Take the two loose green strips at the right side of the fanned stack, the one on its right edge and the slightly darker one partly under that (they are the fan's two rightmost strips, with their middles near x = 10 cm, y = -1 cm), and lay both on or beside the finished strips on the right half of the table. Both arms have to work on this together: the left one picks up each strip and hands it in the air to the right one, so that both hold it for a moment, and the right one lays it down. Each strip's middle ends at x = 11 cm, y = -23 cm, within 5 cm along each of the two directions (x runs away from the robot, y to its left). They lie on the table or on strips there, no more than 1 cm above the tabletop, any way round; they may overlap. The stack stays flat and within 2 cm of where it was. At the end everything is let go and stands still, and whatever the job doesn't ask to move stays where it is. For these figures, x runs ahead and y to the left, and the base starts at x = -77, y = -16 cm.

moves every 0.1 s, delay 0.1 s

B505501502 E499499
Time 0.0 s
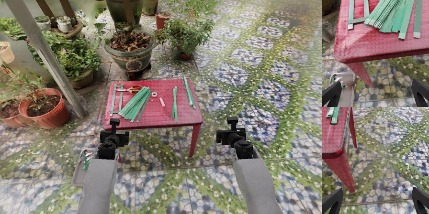C549 R593680365509557581599486499089e583654213 L449684365493561579599513499089e457654214 E500549

L501498501 B510501501
L501498501 B515502500
L501498501 B518502500
L500498501 B519503500
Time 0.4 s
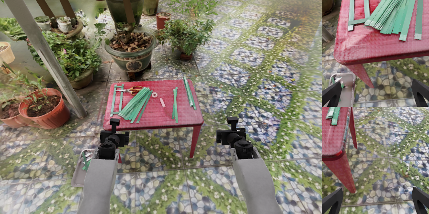C549 R585678367508557581599486500089e577653214 L441683365492561579599513500089e451653214 E500549

L500498501 B519503500
B519503500
B519503500
B519503500
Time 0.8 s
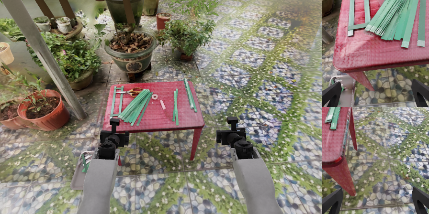C549 R585680364509557581599486500089e576654212 L441684363492561579599513499089e450654212 E500549

B519503500
B519503500
B519503500
B519503500
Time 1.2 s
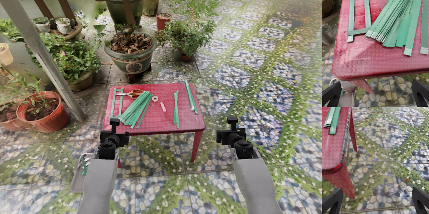C549 R588678364509557581599486499089e579653211 L444683363492561579599513499089e453653211 E500549

B519503501
B519503500
B519503500
B519503500
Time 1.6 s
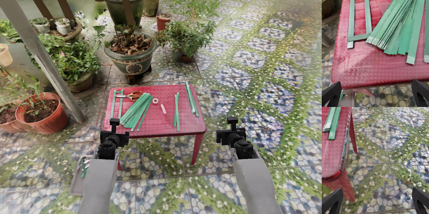C549 R588678365508557581599486500089e580653212 L444683363492561579599513500089e454653212 E500549

B519503500
B519503500
B519503500
B519503500
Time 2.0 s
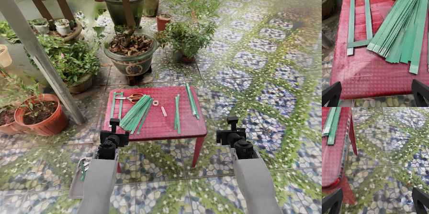C549 R589678364510557581599486498089e578652212 L445682365493561579599513498089e452652214 E500549

B518503500
B518503500
B518503500
B519503500
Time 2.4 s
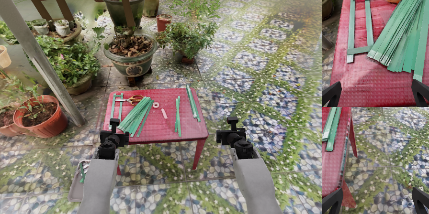C550 R586681364508557581599486500089e579655211 L442685362492561579599513500089e452655211 E500549

B519503500
B519503501
B519503500
B519503500
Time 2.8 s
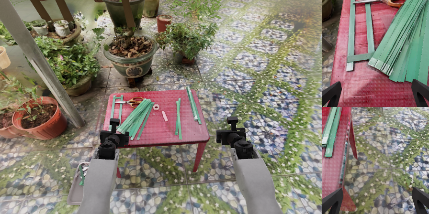C549 R589679363509557581599486499089e580653210 L446683363493561579599513499089e454653211 E500549

B519503500
B519503500
B519504500
B519504500
